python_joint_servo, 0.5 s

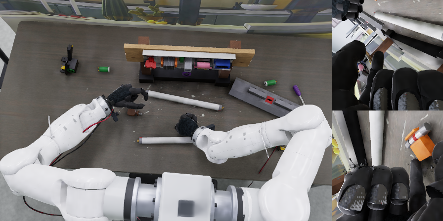R joints -16 -59 -45 -108 -75 32 21, 345 -33 16, 21 -15 -97, -57 -82 0, 23, tips 5 -139 202, 5 -167 194, 2 -128 109, 15 -127 98, 24 -125 89. L joints 70 -30 -30 -85 1 -39 12, 391 149 136, -31 -94 -16, 95 -29 -14, 17, tips -9 147 188, -3 164 183, -18 123 105, -6 123 92, 0 126 80. Camera -41 48 1253, 34 1 -94, 7 -100 1
right.servo_j([-0.282, -1.026, -0.789, -1.881, -1.310, 0.563, 0.372])
right.gripper.move(0.023)
right.move_thumb(0.005, -0.139, 0.202)
right.move_index(0.005, -0.167, 0.194)
right.move_middle(0.002, -0.128, 0.109)
right.move_ring(0.015, -0.127, 0.098)
right.move_little(0.024, -0.125, 0.089)
left.servo_j([1.220, -0.528, -0.528, -1.484, 0.012, -0.674, 0.217])
left.gripper.move(0.017)
left.move_thumb(-0.009, 0.147, 0.188)
left.move_index(-0.003, 0.164, 0.183)
left.move_middle(-0.018, 0.123, 0.105)
left.move_ring(-0.006, 0.123, 0.092)
left.move_little(0.000, 0.126, 0.080)

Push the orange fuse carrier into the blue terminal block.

right.servo_j([-0.294, -1.026, -0.788, -1.850, -1.302, 0.559, 0.345])
left.gripper.move(0.019)
left.move_thumb(-0.008, 0.147, 0.187)
left.move_ring(-0.006, 0.123, 0.093)
